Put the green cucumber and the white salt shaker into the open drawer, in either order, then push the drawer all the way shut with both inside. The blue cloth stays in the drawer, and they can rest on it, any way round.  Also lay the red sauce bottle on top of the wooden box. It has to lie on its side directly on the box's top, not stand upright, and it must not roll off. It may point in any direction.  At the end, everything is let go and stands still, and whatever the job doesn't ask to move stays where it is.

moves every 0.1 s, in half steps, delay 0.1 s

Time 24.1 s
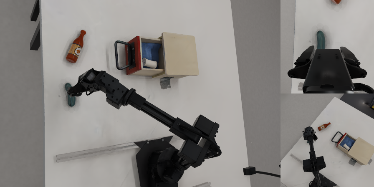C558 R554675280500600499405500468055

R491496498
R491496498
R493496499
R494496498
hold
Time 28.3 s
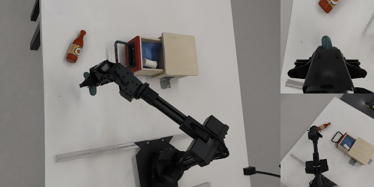C558 R561670287498600502411499454020

R569480540498480499490
R567480541498480499490
R567480541498480499490
R566480540500480500490
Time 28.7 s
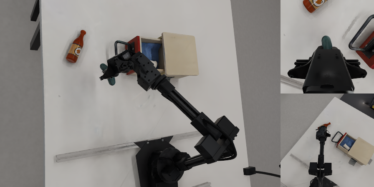C558 R572667294499600502419501441020

R564480539500480500490
R564480539500478500490
R564478542500478500490
R566480543500478500490
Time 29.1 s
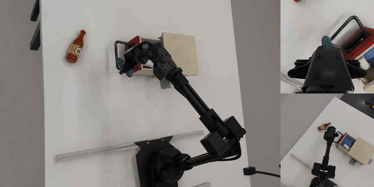C558 R586663301501600501433501425020

R566482543500480500490
R567484541500480500490
R567484541500478500490
R567488541500478500490
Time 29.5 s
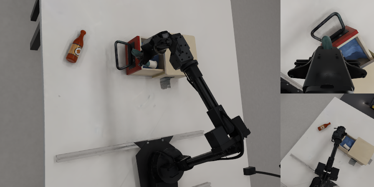C558 R597658309501600502448502414020

R567492541500480500490
R561510536499482502490
R555526534499482502490
R533548517497490500490
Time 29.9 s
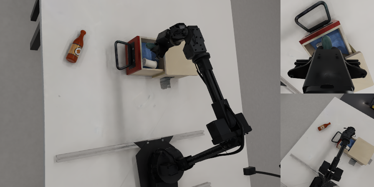C558 R609657316502600503464503407020

R513554506
R503552500
R501538496
R501532496
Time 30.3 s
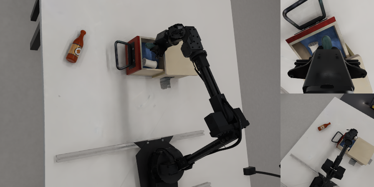C558 R612664318502600503465503406020

R501530498
R500530497
R503528497
R503526497
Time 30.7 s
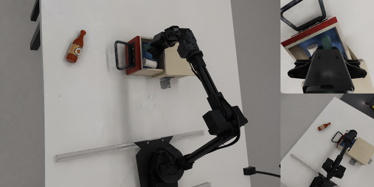C558 R612668318502600503466503406020

R500524497
R500524497
R501524498
R501518496
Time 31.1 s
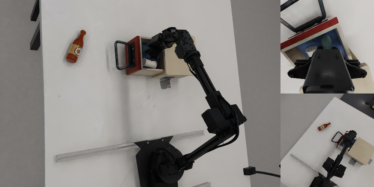C558 R612671318502600503466503406020

R501512496
R501508498
R501506498
R501508498
R501506498
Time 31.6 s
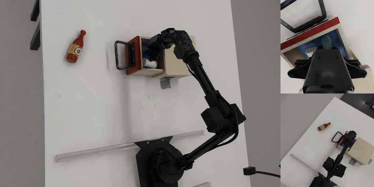C558 R612673318502600502466503406020

hold
hold
hold
R500502500500500500514
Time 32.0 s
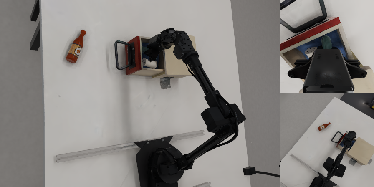C558 R612673318501600502466503406020

R500502500500500500510
R500500500500500500506
hold
hold
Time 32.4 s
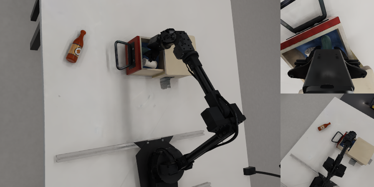C558 R612673318501600502466503406029

hold
R500468500
R500436500
R484424497500490497500
R470420501502480494500
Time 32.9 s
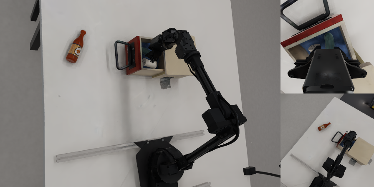C558 R612669317502600499466500406029

R447452492500470487500
R426478485500464484500
R417498480499460486500
R419504481502460486500
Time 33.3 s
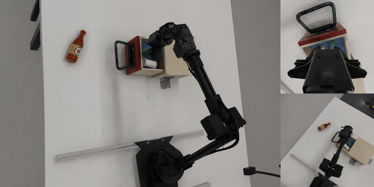C558 R603661315508600501483502402029

R438528484500464484500
R451546487500466487500
R482550493499480492500
R507548501501492496500
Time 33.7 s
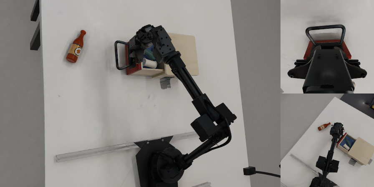C558 R593667313515599503505503400029

R533528504
R544506503
R563496509
R573494510
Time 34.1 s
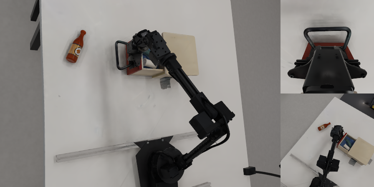C558 R596672312516599504510502400029

R583494510
R580494510501504496500
R568494510
R546496508
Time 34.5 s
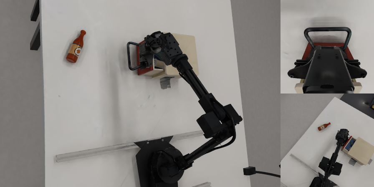C558 R607673313516599503510501400029

R539494507
R537494505
R537496505
R536496507
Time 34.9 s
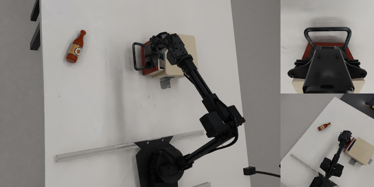C558 R612673314516599503510501400029

R532494506
R532496506
R533494504
R532494506
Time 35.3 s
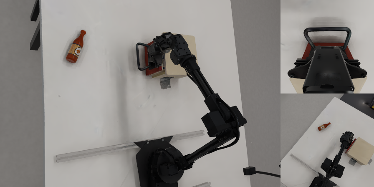C558 R616673314516599503509501400029

R527494505
R520494504
R516494503
R516496503
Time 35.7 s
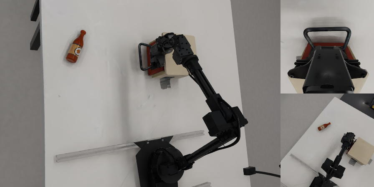C558 R618673315516599503509502400029

R515494504
R510496503
R509496502
R509496502
R509496502
R506498502
R506498502
R484486500500490500527
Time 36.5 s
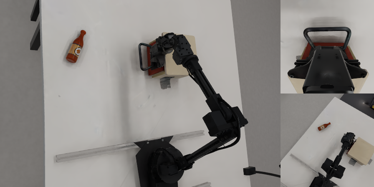C558 R618673315517599503509502400029

R462472499500480503527
R440476496499472504517
R418494491495468506500
R404502492495466509500
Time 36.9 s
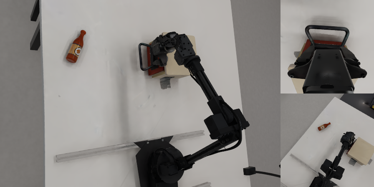C558 R617669315517598506520503402055

R391506489495462509500
R391510486495464509500
R392512485492464509500
R392514482491464511500
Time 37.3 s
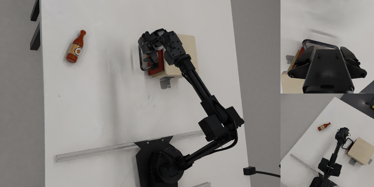C558 R606668316514598510540504408055

R392514482492464509500
R392514479491464508500
R392514479491464508500
R392516476491464508500
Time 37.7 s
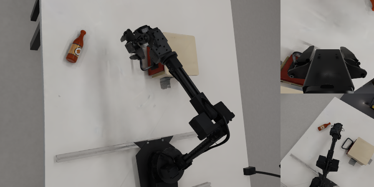C558 R590669316509599511562504421055

R392516476489464507500
R421514475490478505500
R427516475492480506500
R426514476492478506500
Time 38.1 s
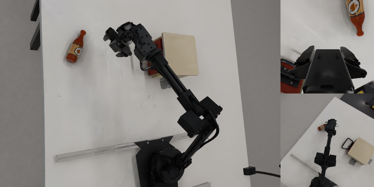C558 R578670316506599510574503433055

R423514477490476505500
R437512473490484505500
R442512472490486505500
R448512474490486505500
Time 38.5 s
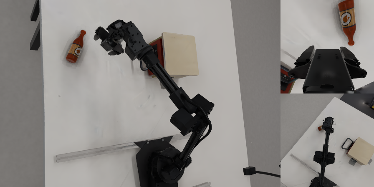C558 R572671316504599509581502441055

R447512473493486505500
R448512472493486505500
R450508473493488505500
R451508474492488504500
